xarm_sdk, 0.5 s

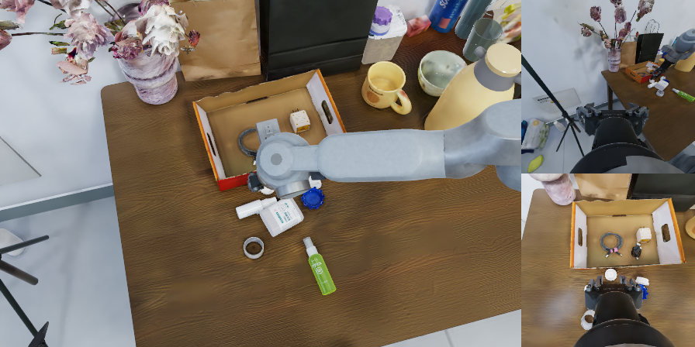R 513 -23 38, 28 0 -96, 2 -100 0, 49. L 309 457 217, 76 -30 -58, -39 -92 -3, 102. Camera 103 96 1047, 40 -10 -91, -24 -97 0
right.set_servo_cartesian([512.6, -22.9, 38.0, 179.9, -16.2, 1.0])
right.set_gripper_position(413)
left.set_servo_cartesian([309.4, 457.3, 217.0, -177.4, -54.4, -25.0])
left.set_gripper_position(850)

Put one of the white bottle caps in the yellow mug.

right.set_servo_cartesian([517.4, -23.3, 16.5, 180.2, -16.0, 1.1])
right.set_gripper_position(358)
